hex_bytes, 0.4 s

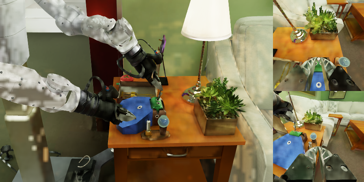R -17 541 772, 81 50 29, 33 1 -94, 7. L 101 522 972, 59 81 3, 4 0 -100, 11. Camera 681, 0 49 87, 100 0 0

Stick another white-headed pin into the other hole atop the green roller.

800800800800800800EFE8098798478167EF803FFF
